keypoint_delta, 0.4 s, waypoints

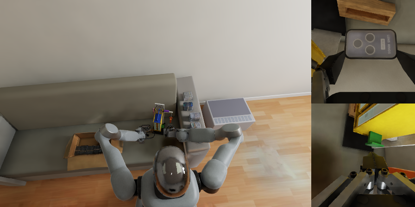R 65 1361 626, -36 76 54, 4 -57 82, 0. L -134 1427 690, 11 74 67, -99 12 2, 83. Camera 1534, -2 83 56, 100 3 0

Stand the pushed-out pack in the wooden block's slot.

R500500500500500500500500500 L508522488546465528463491511
